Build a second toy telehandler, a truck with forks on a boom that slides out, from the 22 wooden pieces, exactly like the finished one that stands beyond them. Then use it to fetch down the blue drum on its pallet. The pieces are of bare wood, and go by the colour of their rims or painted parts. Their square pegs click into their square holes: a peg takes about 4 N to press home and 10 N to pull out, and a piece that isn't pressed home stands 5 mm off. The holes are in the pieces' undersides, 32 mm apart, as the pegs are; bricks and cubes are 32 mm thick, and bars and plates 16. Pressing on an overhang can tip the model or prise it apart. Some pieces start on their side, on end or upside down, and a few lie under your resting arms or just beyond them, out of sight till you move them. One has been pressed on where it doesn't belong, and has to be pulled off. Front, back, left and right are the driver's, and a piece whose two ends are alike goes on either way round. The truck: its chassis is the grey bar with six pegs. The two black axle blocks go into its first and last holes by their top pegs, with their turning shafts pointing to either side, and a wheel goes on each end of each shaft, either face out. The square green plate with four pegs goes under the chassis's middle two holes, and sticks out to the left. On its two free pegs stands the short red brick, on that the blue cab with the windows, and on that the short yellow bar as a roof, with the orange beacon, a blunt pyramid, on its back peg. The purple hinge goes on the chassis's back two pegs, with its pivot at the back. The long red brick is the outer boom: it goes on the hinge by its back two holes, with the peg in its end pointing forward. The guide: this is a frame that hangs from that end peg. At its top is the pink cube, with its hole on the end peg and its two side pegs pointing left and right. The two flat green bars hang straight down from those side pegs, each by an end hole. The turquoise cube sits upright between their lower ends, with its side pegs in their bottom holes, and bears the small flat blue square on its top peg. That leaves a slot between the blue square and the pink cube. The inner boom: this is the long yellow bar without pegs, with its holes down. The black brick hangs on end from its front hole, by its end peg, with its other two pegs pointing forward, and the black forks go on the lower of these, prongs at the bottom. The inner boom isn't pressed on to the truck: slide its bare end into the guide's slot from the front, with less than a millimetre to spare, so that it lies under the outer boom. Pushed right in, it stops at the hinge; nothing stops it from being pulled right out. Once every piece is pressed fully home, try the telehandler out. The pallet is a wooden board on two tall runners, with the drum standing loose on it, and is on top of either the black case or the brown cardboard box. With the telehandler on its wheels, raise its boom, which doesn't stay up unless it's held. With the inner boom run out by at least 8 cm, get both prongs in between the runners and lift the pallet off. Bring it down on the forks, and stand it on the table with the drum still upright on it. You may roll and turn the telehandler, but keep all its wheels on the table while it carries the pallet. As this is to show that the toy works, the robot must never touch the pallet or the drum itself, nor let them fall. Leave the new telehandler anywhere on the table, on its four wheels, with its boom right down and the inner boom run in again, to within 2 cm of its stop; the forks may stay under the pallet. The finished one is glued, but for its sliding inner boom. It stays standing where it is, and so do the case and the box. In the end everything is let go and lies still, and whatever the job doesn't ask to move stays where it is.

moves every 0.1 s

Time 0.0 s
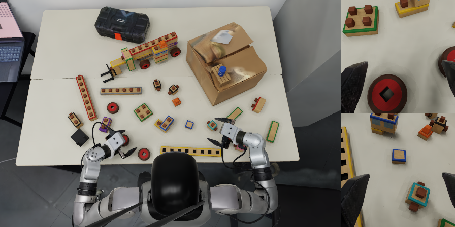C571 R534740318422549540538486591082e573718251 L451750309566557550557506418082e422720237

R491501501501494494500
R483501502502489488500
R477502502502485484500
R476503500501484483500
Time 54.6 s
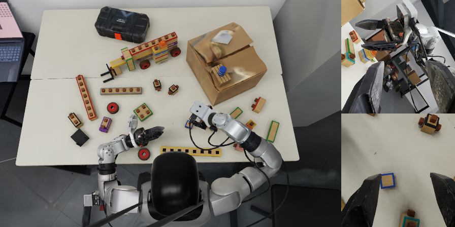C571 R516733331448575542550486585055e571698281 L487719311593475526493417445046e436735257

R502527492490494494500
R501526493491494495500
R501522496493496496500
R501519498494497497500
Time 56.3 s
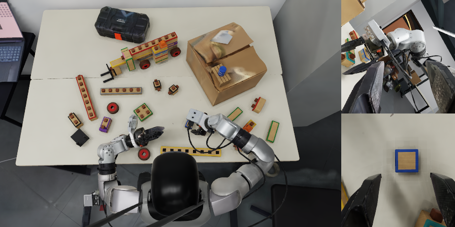C571 R517753325455587519538500592055e568702284 L487719311593475526493417445046e436735257

R499496504
R499497503
R499497503
R499498502
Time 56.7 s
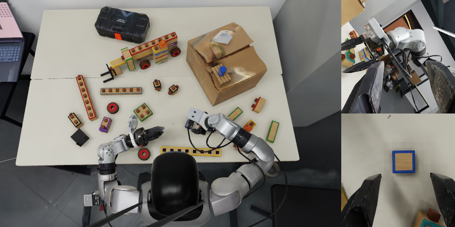C571 R517753326455587520539499592055e567702285 L487719311593475526493417445046e436735257

hold
hold
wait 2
R496507501
R492514502
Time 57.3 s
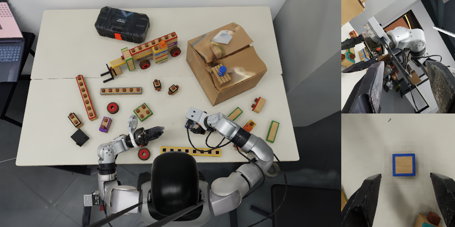C571 R516753326453586519538500592055e567703285 L487719311593475526493417445046e436735257

R491518503
R495520504
R497516504
R499514503
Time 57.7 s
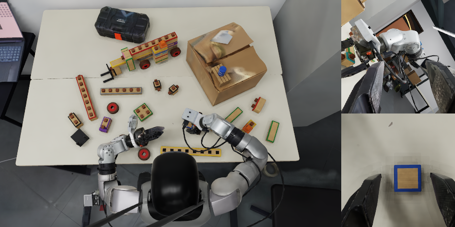C571 R512758327453586519539501592055e564706287 L487719311593475526493417445046e436735257

R500511502
R500509501
R501506500500500499460
R502504500500500499460
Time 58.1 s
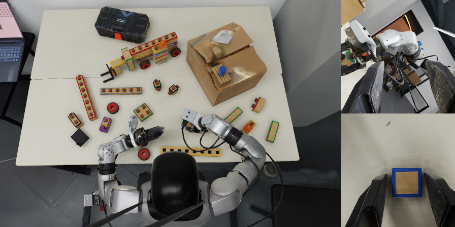C571 R512760328453586519539501592036e563707287 L487719311593475526493417445046e436735257

R502503499500500499460
R502503499500500499470
R502502499500500499470
R502502499500500499470
R503492498
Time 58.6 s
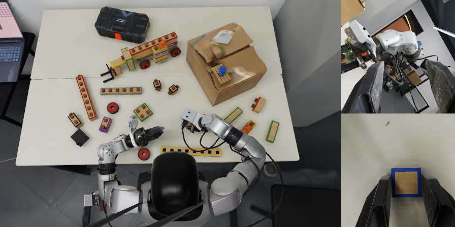C571 R512760328454586520539500592030e563707287 L487719311593475526493417445046e436735257

R504482498
R516467497499507501490
R525457497499514504490
R532461496499518504490
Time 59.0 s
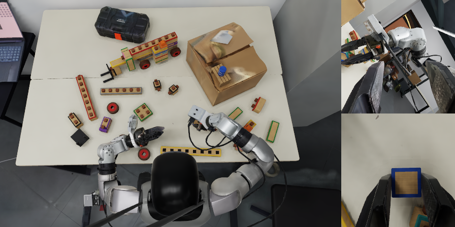C571 R521751327458587525549499587030e568702284 L487719311593475526493417445046e436735257

R527471495498516504490
R522479497499514504490
R518489499500511502490
R515496499500509501490
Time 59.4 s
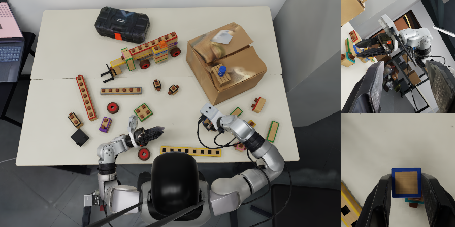C571 R530745326461587531563500577030e573698278 L487719311593475526493417445046e436735257

R513499500500507501490
R511499500500506501490
R508499501501505501490e503504494
R507499501501504501490e502504495
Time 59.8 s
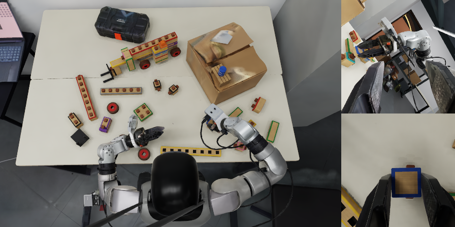C571 R534747326463587533568501573030e574698275 L487719311593475526493417445046e436735257

R508498501501504500490
R509497503502504499490
R509499502501504500490
R506499501
